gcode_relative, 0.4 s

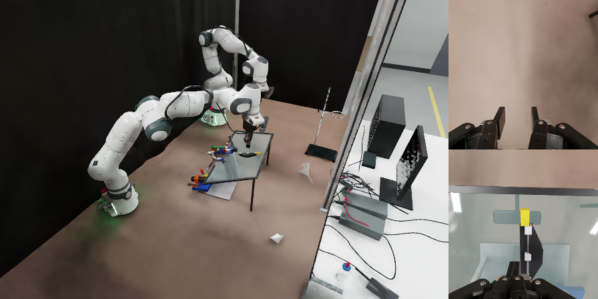R 508 -18 289, -1 -1 -100, 18 -98 1, 0. L 375 407 282, -5 1 -100, 4 -100 -1, 36. Camera 954 -1103 1122, -39 70 -60, 88 48 0

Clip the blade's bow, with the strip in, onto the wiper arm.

T1 G91 G1 X3.4 Y0.7 Z-10.8 A0.0 B0.0 C0.0 S0.0
T2 G91 G1 X0.0 Y0.0 Z0.0 A0.0 B0.0 C0.0 S35.5
